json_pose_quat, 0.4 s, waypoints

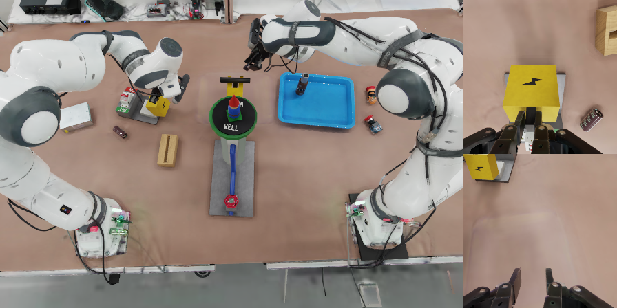R 568 -61 178, 8 53 -84, 99 -16 0, 30. L 454 321 134, 11 39 -92, -96 28 0, 13. Camera -194 11 1120, 37 1 -93, -3 -100 -2
{"right": {"position": [0.568, -0.061, 0.178], "rotation": [0.182, -0.730, -0.623, -0.213], "gripper": 0.030}, "left": {"position": [0.454, 0.321, 0.134], "rotation": [0.164, -0.585, 0.785, 0.125], "gripper": 0.013}}

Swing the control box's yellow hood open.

{"left": {"position": [0.453, 0.315, 0.134], "rotation": [0.192, -0.581, 0.778, 0.145], "gripper": 0.000}}
